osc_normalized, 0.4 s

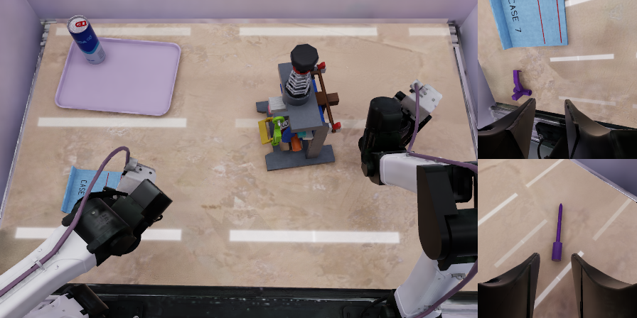R 452 -376 53, 66 -68 -32, -72 -70 -1, 36. L 171 271 107, 44 37 -82, -17 -86 -48, 32. Camera 1 -10 907, 37 3 -93, 2 -100 -2

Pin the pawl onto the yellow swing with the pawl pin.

[0.000, 0.000, 0.000, 0.000, 0.000, 0.000, 0.17, -0.136, 0.266, -0.020, -0.238, 0.169, 0.071, 0.15]
